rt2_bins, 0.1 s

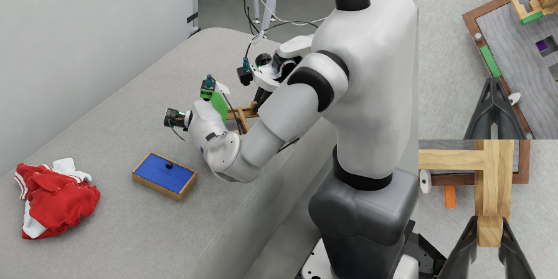R 226 -91 73, 36 23 -91, 71 -70 10, 14. L 293 38 71, 32 -63 -71, -93 -35 -10, 0. Camera -232 934 895, 38 -67 -64, -87 -50 1

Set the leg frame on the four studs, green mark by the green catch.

0 135 135 126 127 128 128 255 128 128 128 128 128 128 255
